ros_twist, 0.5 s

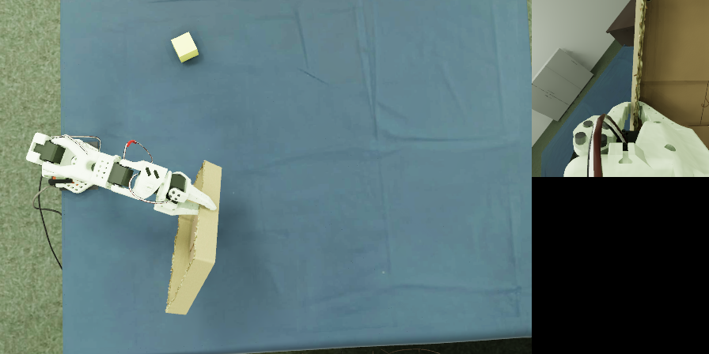R 272 -94 228, 89 -33 -30, -45 -60 -67, 4. Camera 334 -131 1209, 3 8 -100, 100 -3 3

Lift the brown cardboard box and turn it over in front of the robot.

twist: {linear: {x: 0.044, y: 0.058, z: 0.014}, angular: {x: 0.38, y: -0.61, z: 0.14}}
gripper: {position: 0.000}
